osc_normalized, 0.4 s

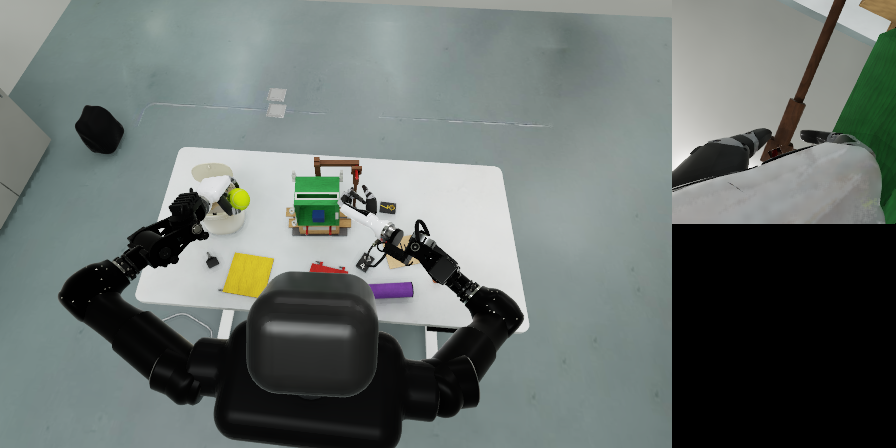R 534 -82 162, 99 1 -13, -5 93 -36, 26, tips -25 135 200, -32 178 214, -39 127 163, -60 130 156, -82 134 150. L 496 266 141, 15 -52 -84, 98 16 8, 61, tips 27 98 188, 28 194 198, 37 127 148, 58 132 141, 79 136 135. Camera -81 -48 1099, 47 2 -88, 4 -100 -1

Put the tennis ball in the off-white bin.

[0.000, 0.000, 0.000, 0.000, 0.000, 0.000, 0.34, 0.000, 0.000, 0.000, 0.000, 0.000, 0.000, 0.000, 0.000, 0.000, 0.000, 0.000, 0.000, 0.000, 0.000, 0.000, 0.042, 0.119, 0.021, -0.120, -0.001, 0.173, -0.03, 0.000, 0.000, 0.000, 0.000, 0.000, 0.000, 0.000, 0.000, 0.000, 0.000, 0.000, 0.000, 0.000, 0.000, 0.000]
